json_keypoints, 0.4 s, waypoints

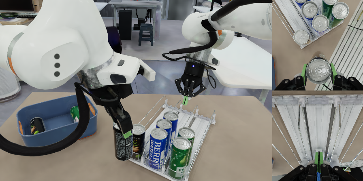R 555 -204 115, -37 22 -90, -52 -86 0, 0. L 277 36 204, 15 -26 -95, -88 -48 -1, 53. Camera -153 9 562, 87 -1 -49, 0 -100 3
{"right": {"points": [598.6, -230.6, 223.6, 560.1, -195.6, 115.0, 549.5, -213.1, 115.0]}, "left": {"points": [259.2, 67.3, 318.8, 245.2, 18.8, 204.0, 309.0, 53.9, 204.5]}}

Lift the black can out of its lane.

{"right": {"points": [598.6, -230.7, 223.6, 560.0, -195.8, 115.0, 549.6, -212.9, 115.0]}, "left": {"points": [259.7, 65.6, 266.5, 257.7, 23.7, 151.9, 296.8, 45.1, 152.0]}}
